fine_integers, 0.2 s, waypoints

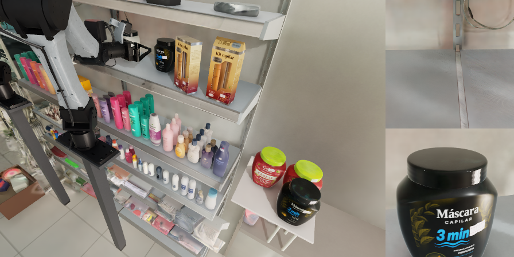R 379 -155 373, 97 -24 -5, -24 -97 5, 98. L 256 320 427, 98 0 -18, 0 -100 0, 98. Camera -242 -742 600, 71 36 -60, 50 -86 8
37920,-15489,37289,21299,-2088,20220,9794,25637,32021,42672,24094,4,20083,9788

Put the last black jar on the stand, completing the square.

37708,-15671,39030,21066,-2485,20671,9812,25646,31996,42677,24088,-2,20086,9808
